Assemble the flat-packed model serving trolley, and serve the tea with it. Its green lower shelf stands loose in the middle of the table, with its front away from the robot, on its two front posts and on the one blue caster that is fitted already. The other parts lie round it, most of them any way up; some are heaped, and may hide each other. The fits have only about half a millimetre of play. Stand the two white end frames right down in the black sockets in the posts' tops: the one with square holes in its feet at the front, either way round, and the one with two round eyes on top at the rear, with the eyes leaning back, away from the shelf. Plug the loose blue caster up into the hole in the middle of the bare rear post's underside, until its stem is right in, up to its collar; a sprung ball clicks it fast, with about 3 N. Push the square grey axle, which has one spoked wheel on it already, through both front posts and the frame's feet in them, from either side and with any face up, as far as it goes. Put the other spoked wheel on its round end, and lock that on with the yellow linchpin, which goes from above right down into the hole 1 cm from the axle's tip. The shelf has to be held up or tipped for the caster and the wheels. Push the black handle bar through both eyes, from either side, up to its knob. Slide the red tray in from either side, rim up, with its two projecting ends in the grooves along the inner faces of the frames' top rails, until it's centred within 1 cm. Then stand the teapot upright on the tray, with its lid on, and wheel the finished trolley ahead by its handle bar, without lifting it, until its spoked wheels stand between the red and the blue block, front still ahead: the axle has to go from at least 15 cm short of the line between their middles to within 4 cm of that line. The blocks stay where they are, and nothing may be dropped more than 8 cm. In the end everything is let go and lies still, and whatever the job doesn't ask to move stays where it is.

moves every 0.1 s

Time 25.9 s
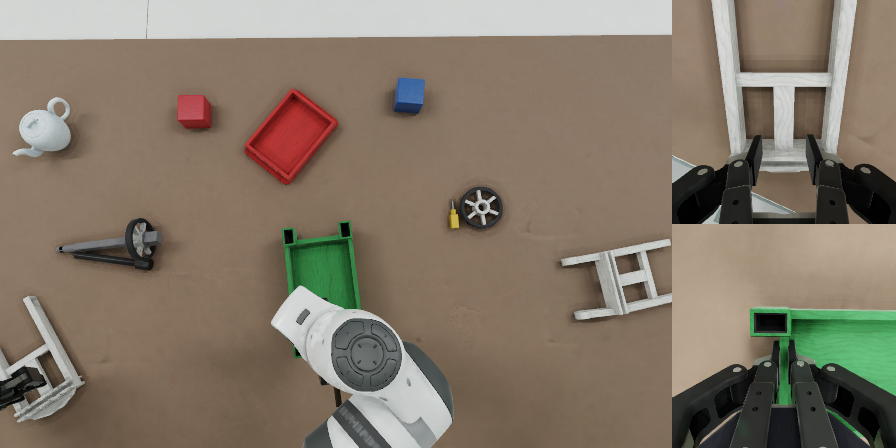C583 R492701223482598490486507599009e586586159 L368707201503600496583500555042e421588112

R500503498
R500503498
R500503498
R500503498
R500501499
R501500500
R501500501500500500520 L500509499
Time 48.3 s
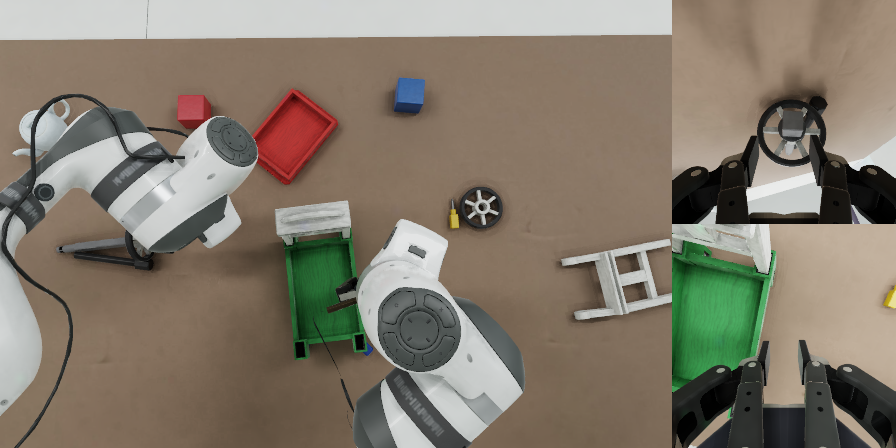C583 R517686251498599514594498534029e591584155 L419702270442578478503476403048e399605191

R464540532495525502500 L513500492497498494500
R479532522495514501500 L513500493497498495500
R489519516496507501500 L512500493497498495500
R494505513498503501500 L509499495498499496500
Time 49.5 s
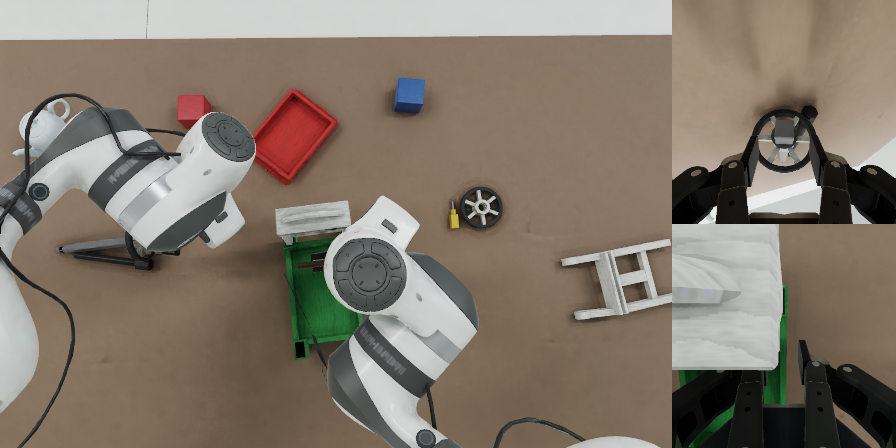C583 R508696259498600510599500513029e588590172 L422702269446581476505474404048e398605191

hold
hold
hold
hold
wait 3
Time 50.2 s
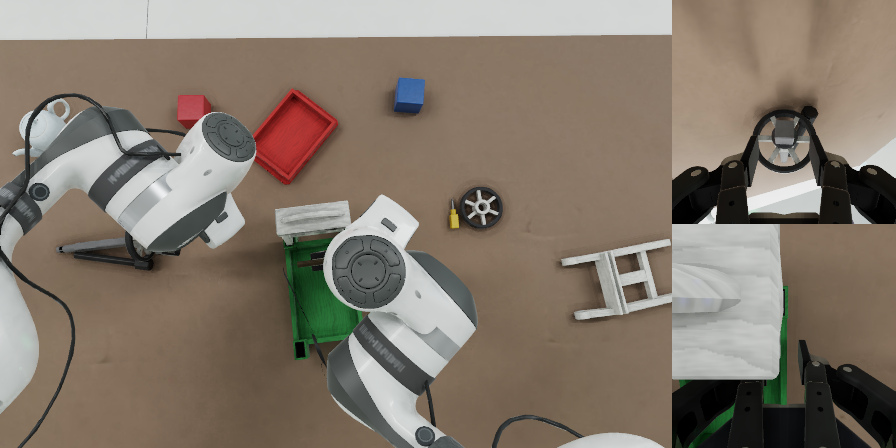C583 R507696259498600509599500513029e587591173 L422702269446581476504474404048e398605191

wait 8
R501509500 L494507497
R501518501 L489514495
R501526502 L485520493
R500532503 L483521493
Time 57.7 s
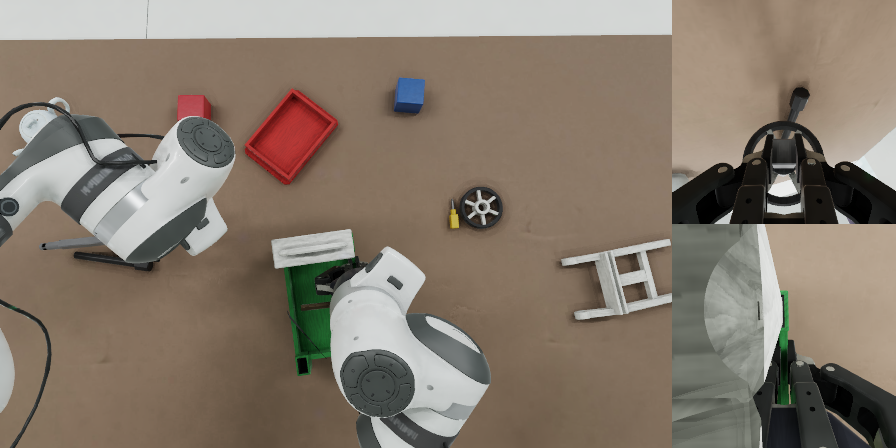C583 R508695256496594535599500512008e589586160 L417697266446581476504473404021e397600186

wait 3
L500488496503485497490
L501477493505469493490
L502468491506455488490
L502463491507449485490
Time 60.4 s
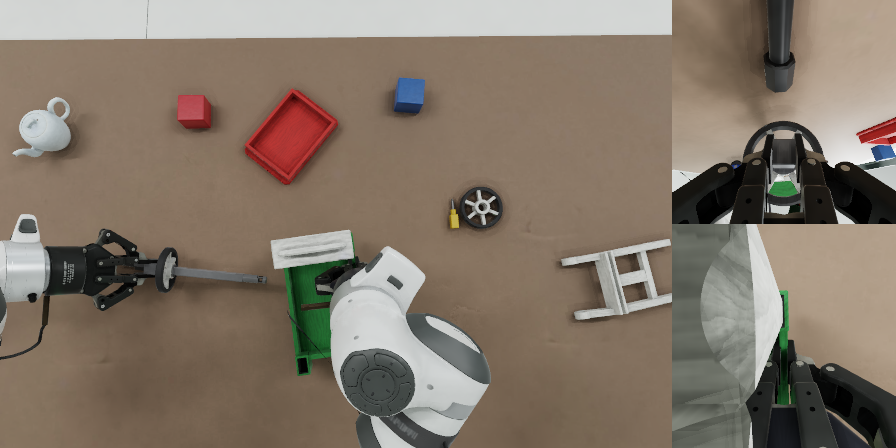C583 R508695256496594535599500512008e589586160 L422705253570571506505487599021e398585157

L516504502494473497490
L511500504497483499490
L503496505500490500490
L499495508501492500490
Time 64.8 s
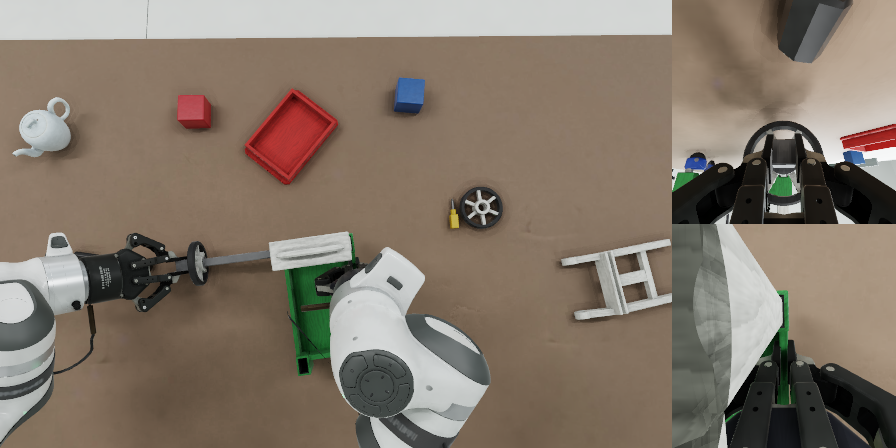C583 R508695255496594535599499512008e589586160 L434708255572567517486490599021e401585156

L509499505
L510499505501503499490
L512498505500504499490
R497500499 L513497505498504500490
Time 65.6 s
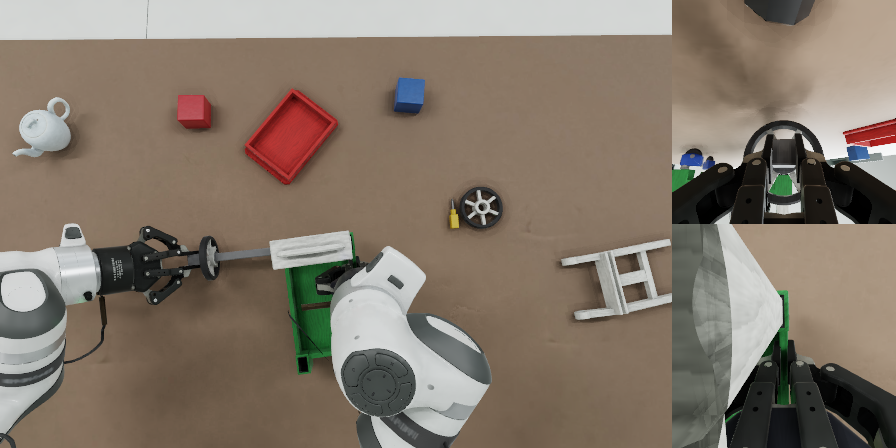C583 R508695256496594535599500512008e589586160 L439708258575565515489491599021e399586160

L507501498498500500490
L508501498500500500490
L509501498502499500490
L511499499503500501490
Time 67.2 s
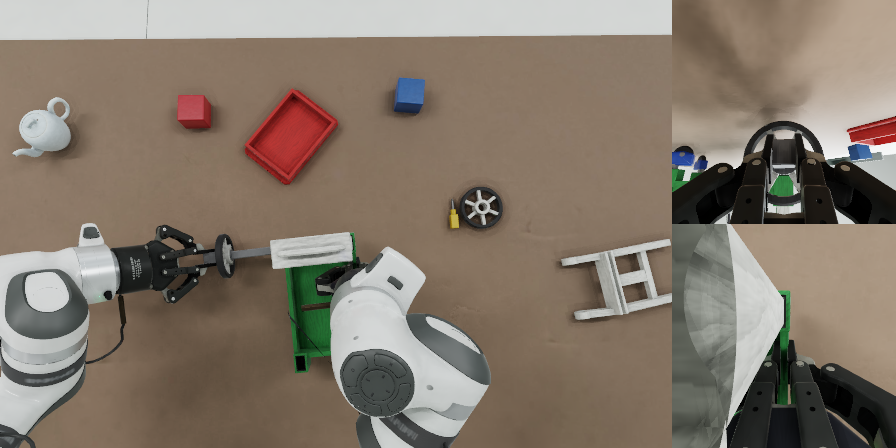C583 R508695255496594535599499512008e589586160 L446708259574565516487490599021e400586160

L518496499499502501490
L519496499
L519495499499502501490
L518495500499502501490
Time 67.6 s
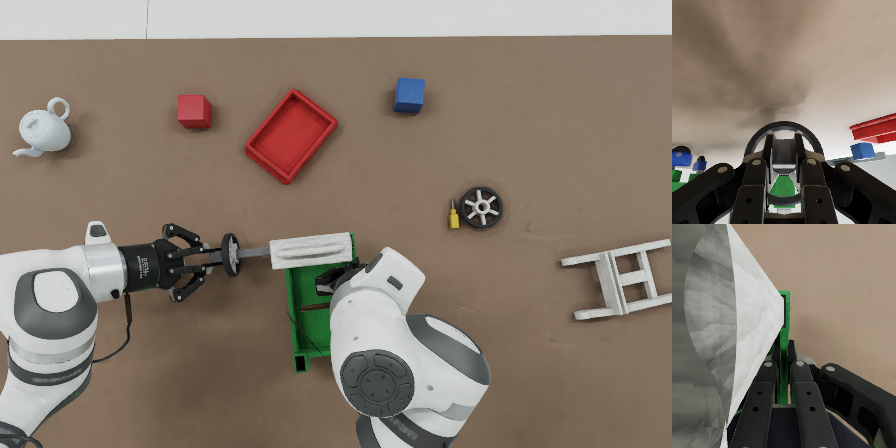C583 R508695255496594535599500512008e589586160 L449708259574566516489489599021e401586160

L515496500
L515497499
L514498499
L512499498498499499490
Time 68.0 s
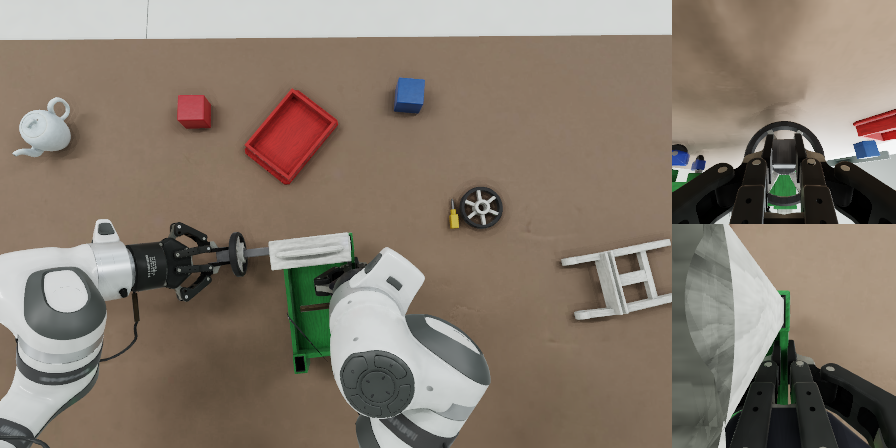C583 R507695255496594535599500512008e589586160 L452707259574566515490488599021e401586160

L513500498
L513500498499498498490
L513500497
L515499497
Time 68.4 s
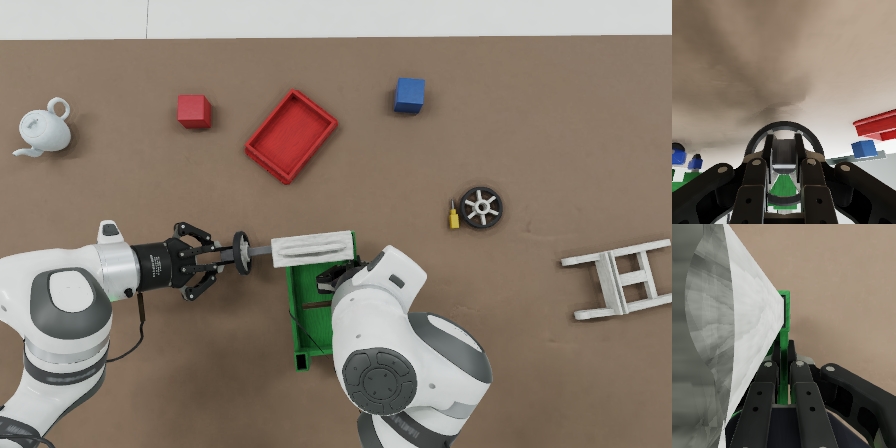C583 R508695256496594535599500512008e589586160 L454707260574565517488489599021e401586161

R498501498 L516498497499501500490
R497500498 L516497498
R497500498 L518496498498502501490
R496500498 L520495499498503501490
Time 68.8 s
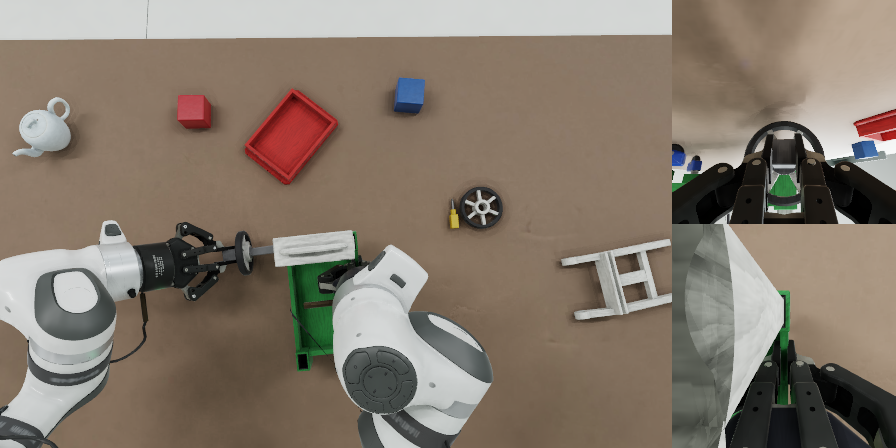C583 R509695256497594535599499511008e589586160 L454708260573566517488488599021e401586161

R495499498 L521495499498503501490
R494499498 L523495499498502500490
R494499498 L525495498497502499490
R493499498 L525495497497501498490
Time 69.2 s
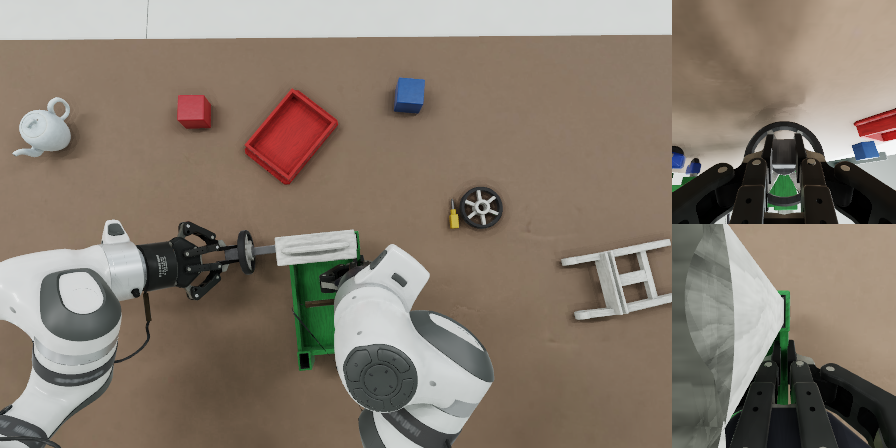C583 R510696256498594534599499511008e589586160 L455708260572567518488487598021e402587161

R492498498 L527495497497501497490
R491498497 L530495497497501496490
R491498497 L531495497498501496490
R491498497 L533494497498501497490
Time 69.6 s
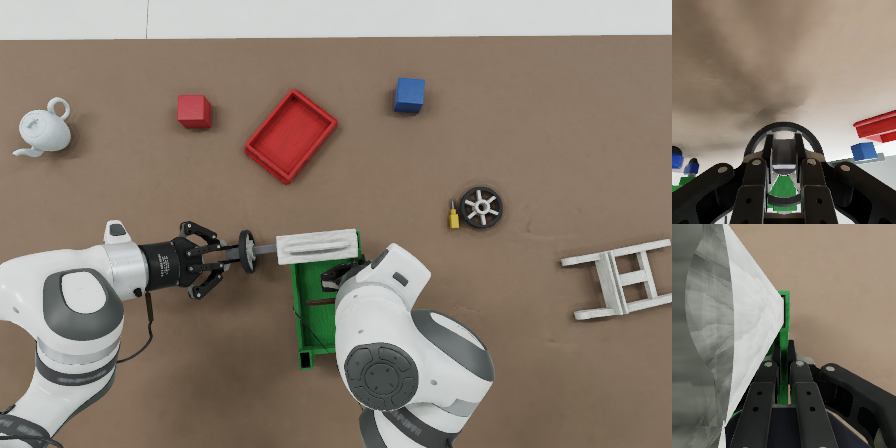C583 R510696256498594534599499510008e589586160 L456708260572567518487488598021e402587161

R490498497 L535493497498503498490
R489498496501498502492 L536492497498503498490
R488498496501497502492 L500500500500500500490
R487498495501497502492 L500500500
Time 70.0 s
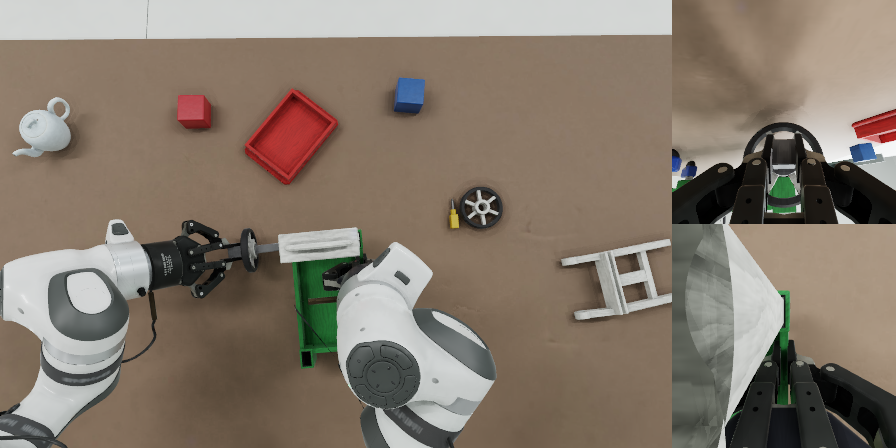C583 R511696257498594534600498510008e589586160 L457709261571567519486487598021e402587162

R487498495501497502492
R489498495501497502492
R490498496 L503499499
R491499496 L503499499
R491499496 L503499499
R491499496 L504497496
R491499496 L504495494498503498490
R491499496 L504493492498504497490
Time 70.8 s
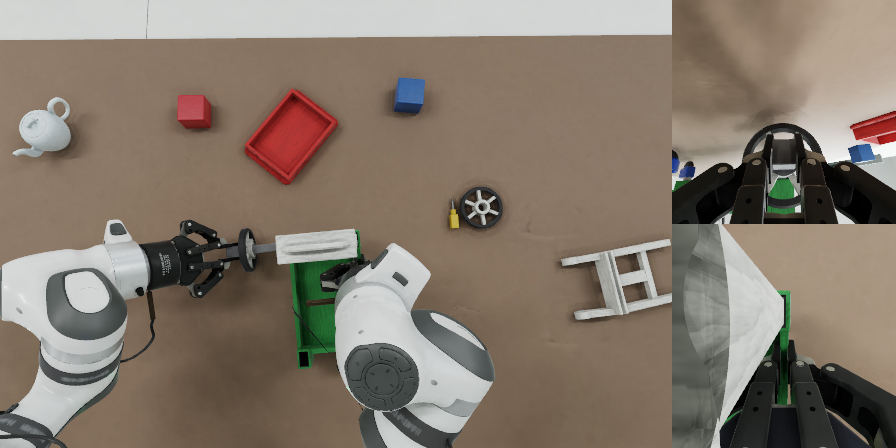C583 R510696256497594535599499511008e589586160 L456709261571567519486487598021e401587162

R491499496 L505491489497504496490
R492499496 L505491489497505497490
R492499497 L507490491499505499490
R493499497 L509489493500506501490
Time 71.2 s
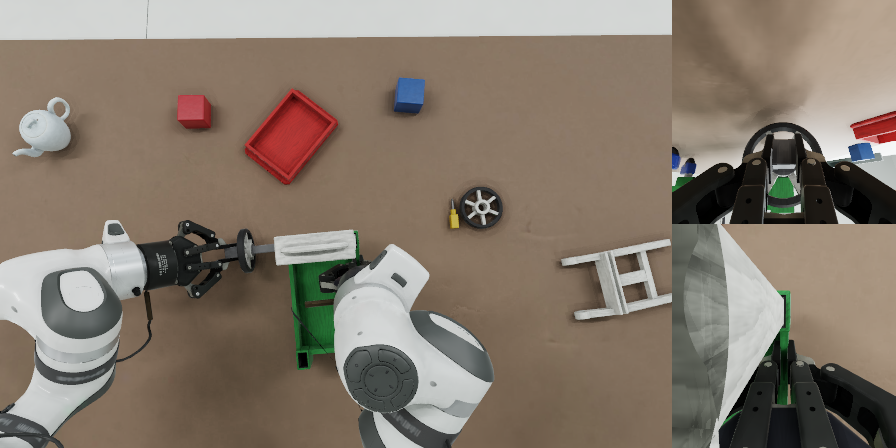C583 R509695256497594535599499511008e589586160 L455709261573566519486488598021e401587162

R493499497 L511491492500505500490
R493499497 L513491491500504499490
R494499497 L515492490498503497490
R494499497 L516493490496502496490
R494499497 L517492490495503497490
R494499498 L519491491495504498490
R494499498 L520490493496505499490
R494499498 L521489494498506501490
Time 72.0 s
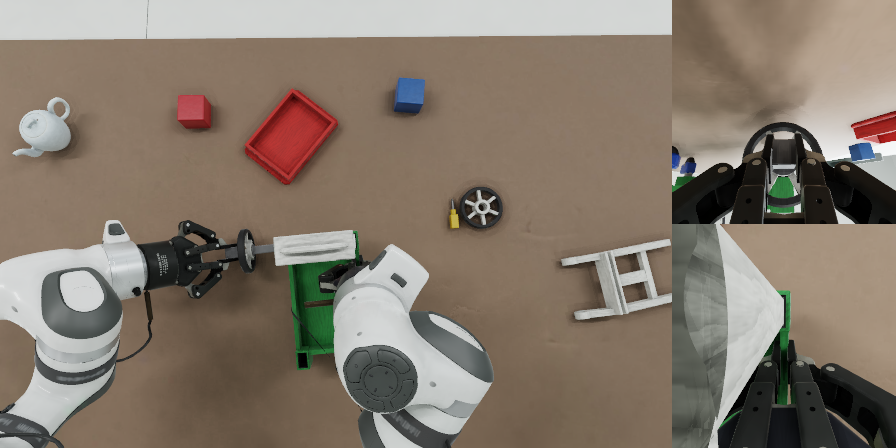C583 R509695256497594535599499511008e589586160 L455708261573566518486488598021e401587162

R494499498 L522490493499505500490
R494499498 L523491492501504499490
R495499498 L522494492500502498490
R496500499 L521495492499501497490
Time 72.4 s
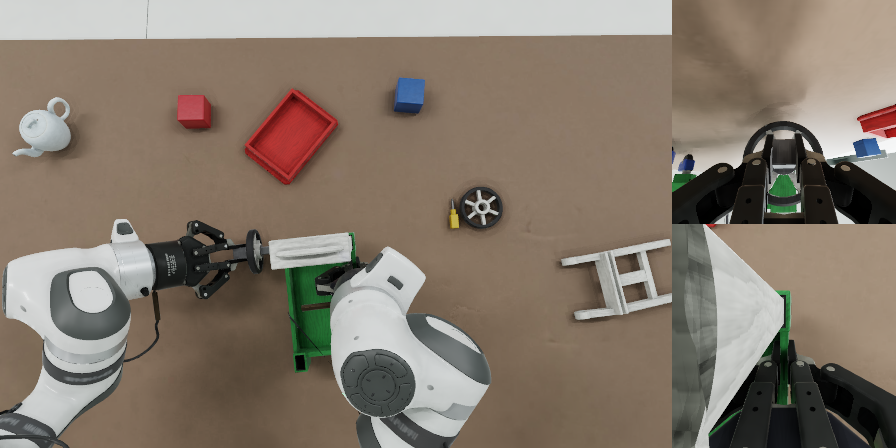C583 R508695255496594535599500512009e589586160 L460707261574565518487488598021e402587162

L516496493
L515497494498501499490
R503501501 L514497496497502500490
R503501501 L513497497496503501490
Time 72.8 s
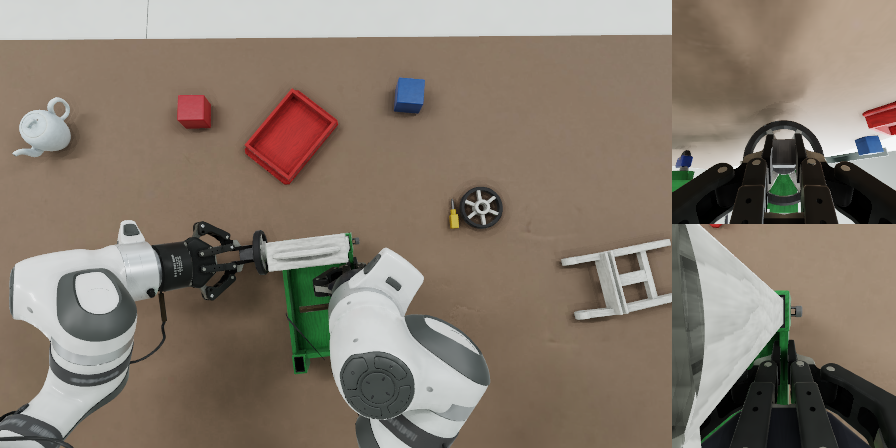C583 R507695255495593535599501513008e589586160 L463707260575564517487488598021e402587162

R504501501 L514496498496503502490
R504501501 L513497498496504503490
R505502501 L511498498496505503490
R505502501 L511499498498503502490
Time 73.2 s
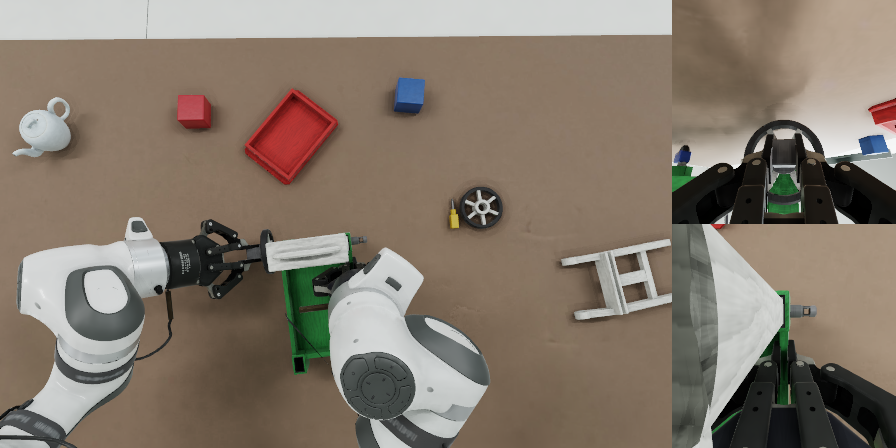C583 R507695255494593536599501513008e589586160 L466706260574565515488490599021e403587162

R505502501 L511501498500502501490
R504502500 L510501497
R503501500 L511500497500500500490
L513500497500499498490
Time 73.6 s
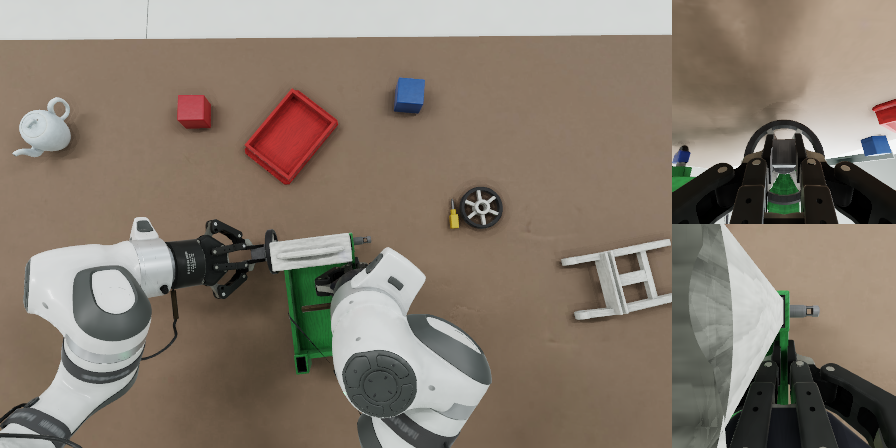C583 R508696255495594535599500513008e589586160 L468706260574565516488490599021e403587163

L512499498
L512498498500501499490
L513497498500502501490
R499498499 L513497499500503501490
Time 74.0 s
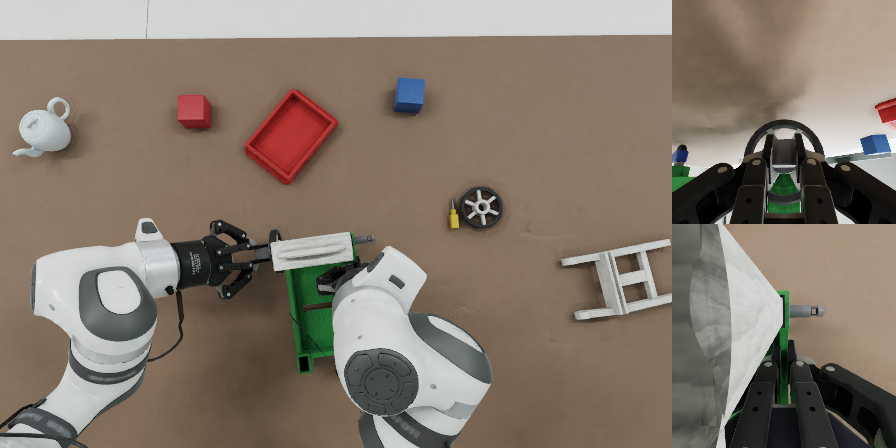C583 R508696256495594535599500513008e589586160 L470706260574565516487490599021e403587164

R499498499 L514497499500503502490
R499498499 L514497499499504503490
R498498499 L514496499499504503490
R497498498 L517497498499503501490
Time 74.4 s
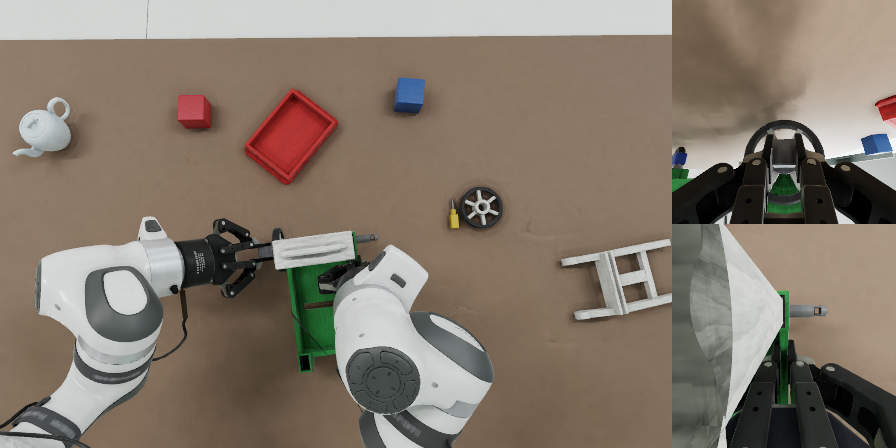C583 R509696256495594535599500513008e589586160 L471706261574566517488489599021e403588164

R497498498 L519497497
R496498497 L520496497498502499490
R495498497 L522496497498501498490
R495497497 L524495497498500497490
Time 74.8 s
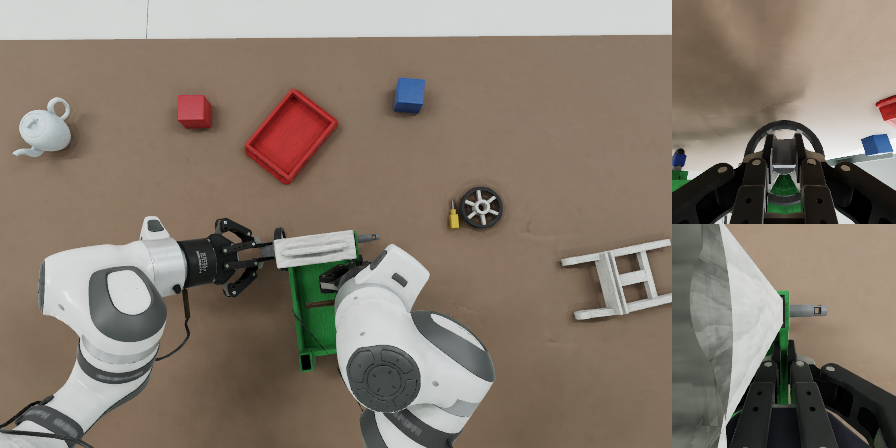C583 R509696256496594535599500512008e589586160 L471707261573566517488488599021e403588165

R494497497 L525495497498500496490
R493497497 L527494497498501497490
R493497497 L529493497498503498490
R492497497 L530493497498503499490
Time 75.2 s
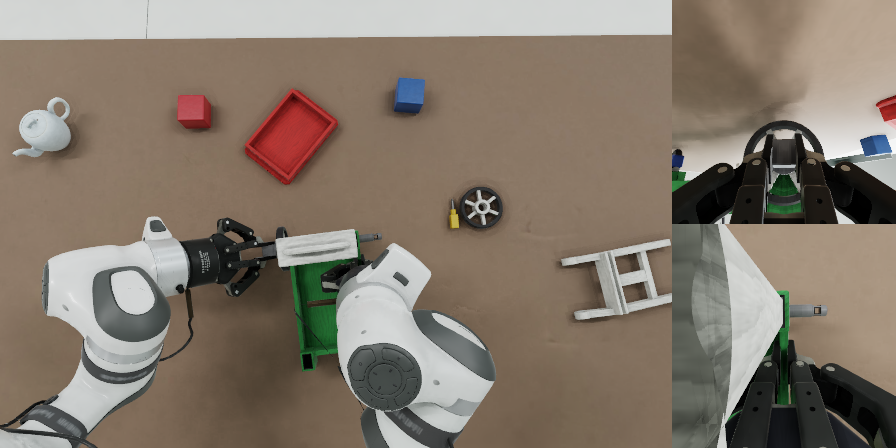C583 R510696257497594535599499512008e589586160 L472707262573566518487488598021e403588165

R491497496 L529493496498503499490
R490497496 L527493495498503498490
R488497495 L526493494497503498490
R488497495 L525492494497503498490
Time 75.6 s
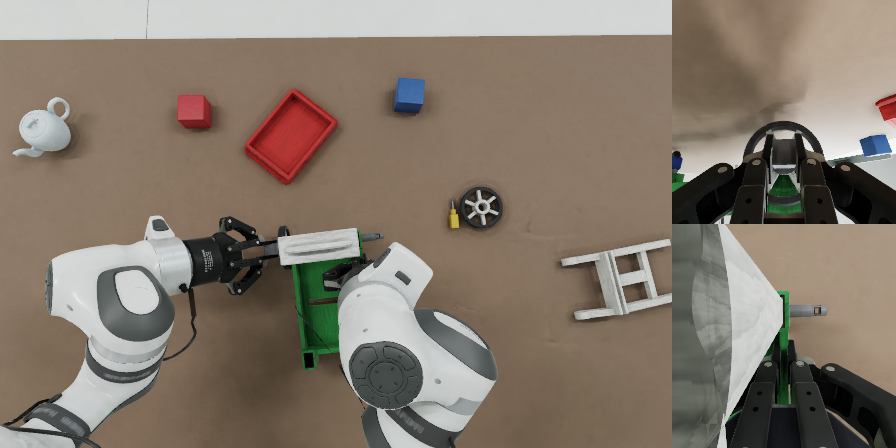C583 R511696257497594535599499511008e589586160 L473707262572566518487487598021e403588166

R488497495 L525492494497503498490
R488497495 L525492494497503498490
R488497495 L525492494497503498490
R488497495 L525492494497503498490
R494498497500499501492 L514496496499502499490
R500500500500500500492 L503499499500501500490
R500500500500500500520 L503499499
R500500500500500500520 L503499498
R500500500500500500520 L503499498
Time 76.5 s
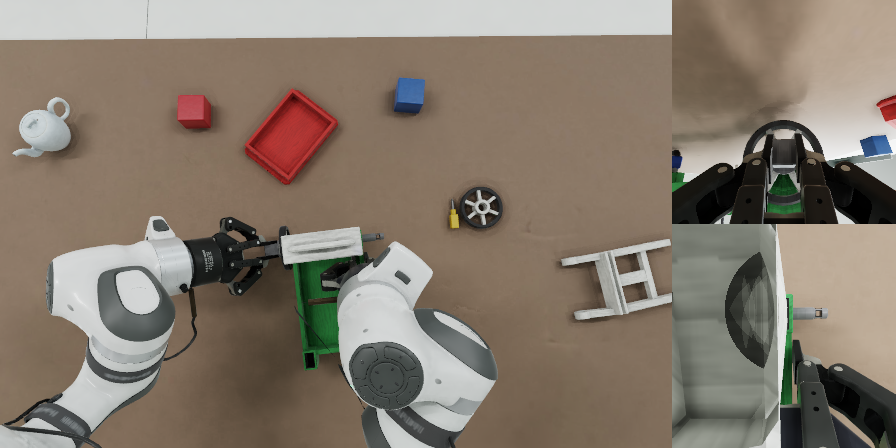C583 R510695257496594535599500511023e589586160 L473707262573566518487488598021e403588166

R502502498500500499510 L502498499
R504504497 L501496500
R504505497 L501495501
R504505497 L501495501
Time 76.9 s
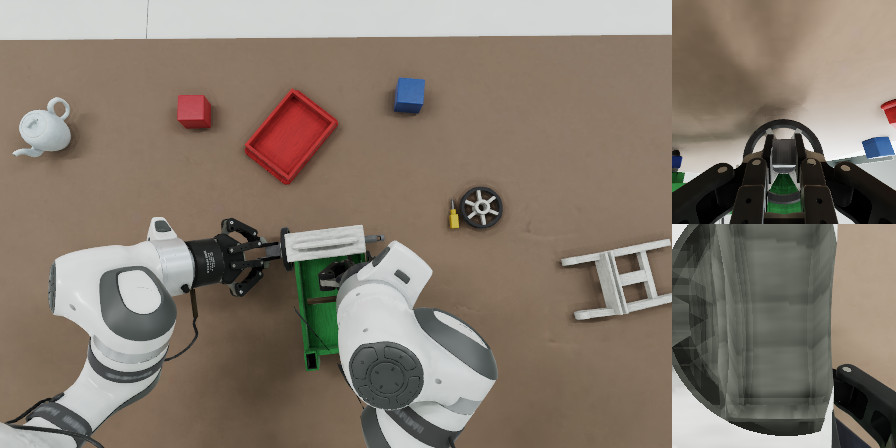C583 R510695258496593535599500511028e589586160 L474708262573566518487488598021e403589166

R504505497 L500495501
R504504497 L500495502
R503503498 L499495502
R502501499 L499496501
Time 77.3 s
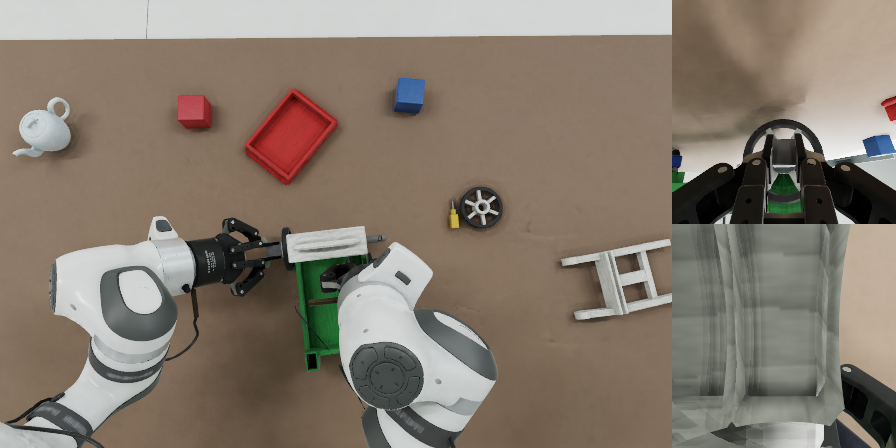C583 R511696257497594535599499511028e589586160 L474708262573566518487488598021e403589166

R502490496 L498497501
R502480493 L498497500
R510465489 L498498500
R518453485
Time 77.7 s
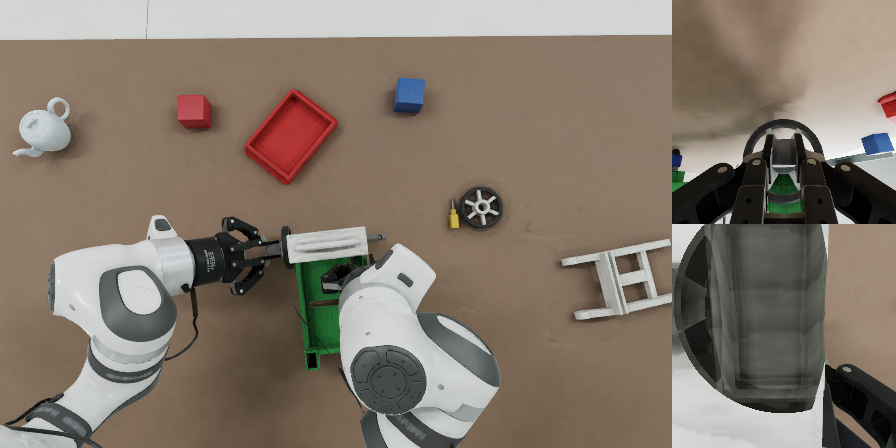C583 R511692256497594534599499510028e590585157 L474707262573566518487487598021e403588166

R540458489
R559468494501500499500
R573491508502509499540 L499501498
R578509519503518499540 L499501498
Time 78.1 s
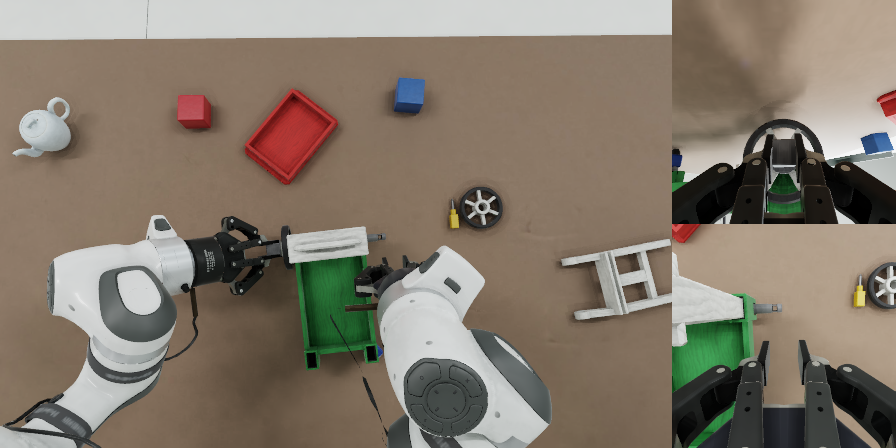C583 R524683255499594535600498508029e594582146 L474707262573566518487487598021e403588166

R572524528504527500540 L499501498
R565532536506532501540 L499501498
R560537541507534501533 L499501498
R556540544506535501520 L499501498
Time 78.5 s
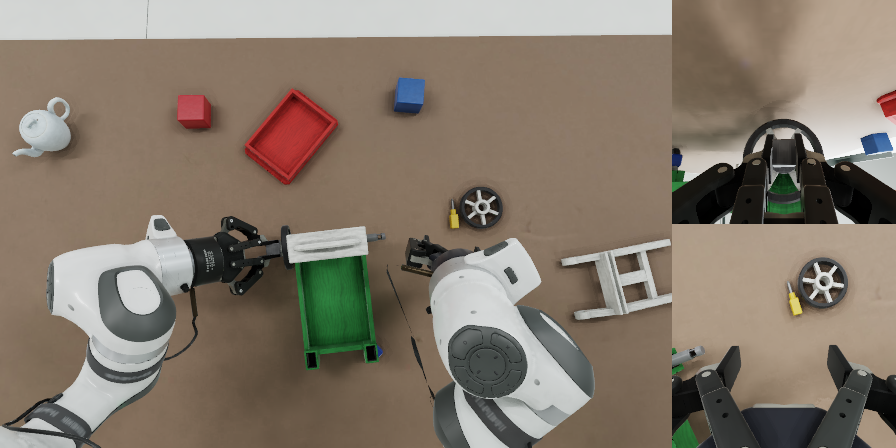C583 R550691264515592537596496472083e595582148 L474706262573566518487487598021e403588166

R552542545506533501508 L500501498
R549542548505532502500 L500501498
R536543545504523502500
R526544542502515501500
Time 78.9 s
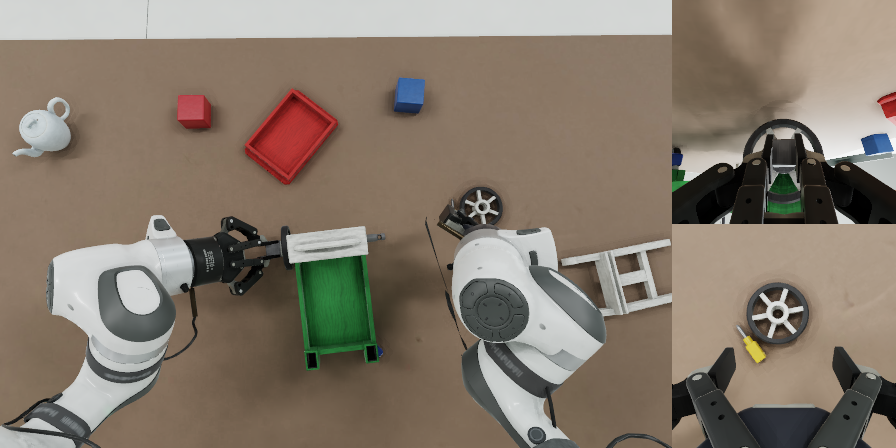C583 R564702272525590536584498446087e596584159 L474707262573566518487488598021e403588166

R512532532501508501500
R502519524501504501500
R497507518
R497500515
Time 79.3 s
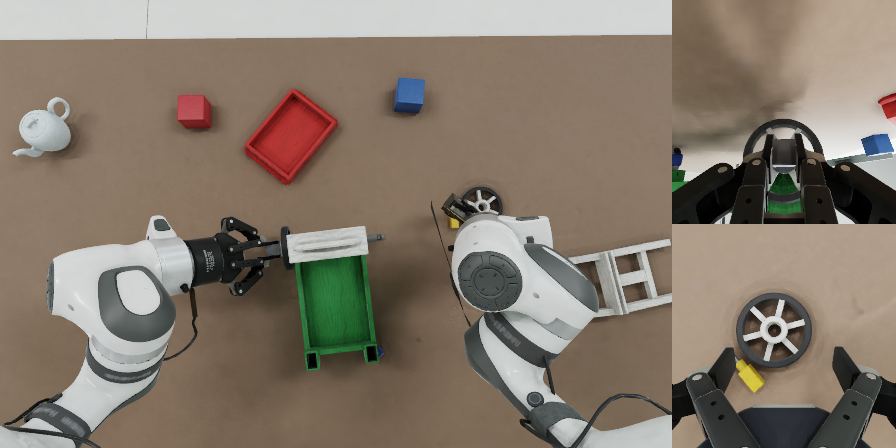C583 R568710277527591533580498439087e597588169 L474707262573566518487488598021e403588166

R498498512
R498499511
R498500510
R498502507
